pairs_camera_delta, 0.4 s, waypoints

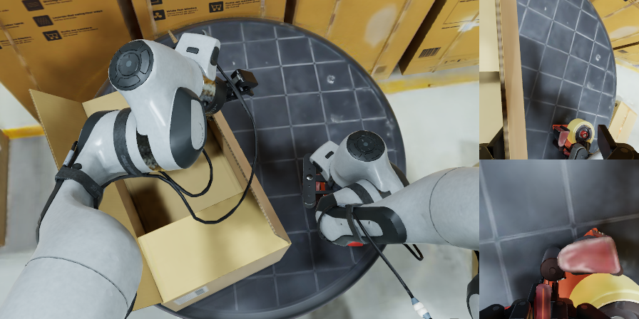R 234 108 1159, 0 38 93, 6 -92 38, 17. L -15 -111 913, 36 3 93, 82 -49 -30, 90. Camera 1164, 0 -38 -93

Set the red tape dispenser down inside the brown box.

R: position x=+35 y=-37 z=-34 rotation rx=-0.1 ry=-0.3 rz=-0.5 grip=-17 | L: position x=+60 y=-34 z=+27 rotation rx=-2.6 ry=-9.1 rz=+1.7
